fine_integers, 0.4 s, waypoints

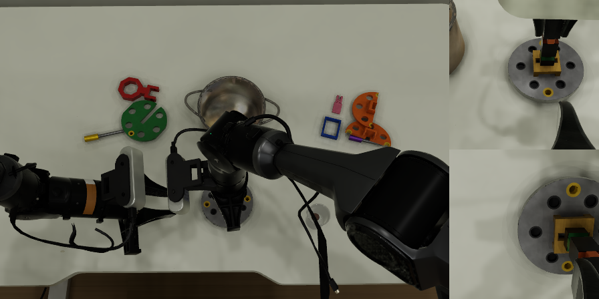R 248 2 85, 0 1 -100, 99 15 0, 16. L 218 100 99, 12 -81 -57, -99 -15 0, 27. Camera 6 -3 885, 37 1 -93, 3 -100 0
24826,203,8501,-20473,-23723,-30,1587,21792,9995,9931,17794,-15361,9265,2676

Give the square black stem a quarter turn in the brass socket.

24759,187,8501,-25406,-18182,-140,831,21784,9994,9930,17789,-15366,9263,2690
